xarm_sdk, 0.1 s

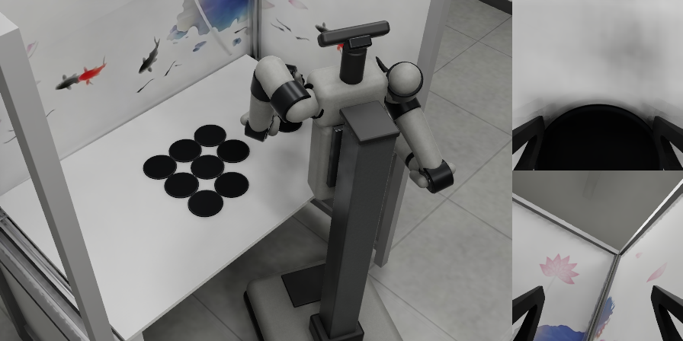R 253 -161 362, 35 35 87, 8 -94 34, 90. L 502 -25 15, 25 -19 -95, -60 -80 0, 90. Base. Camera -1164 638 1573, 66 -21 -72, -31 -95 0
right.set_servo_cartesian([253.0, -161.2, 361.8, 21.3, -21.0, 177.2])
right.set_gripper_position(846)
left.set_servo_cartesian([502.2, -24.9, 14.6, 179.9, -18.3, -37.1])
left.set_gripper_position(847)
base.move(0.0, 0.0, 0.0)

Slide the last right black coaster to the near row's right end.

right.set_servo_cartesian([252.9, -161.2, 361.8, 21.3, -20.9, 177.2])
right.set_gripper_position(842)
left.set_servo_cartesian([490.8, -14.5, 14.8, 180.1, -19.2, -37.1])
left.set_gripper_position(842)
base.move(-0.1, 0.1, 0.0)
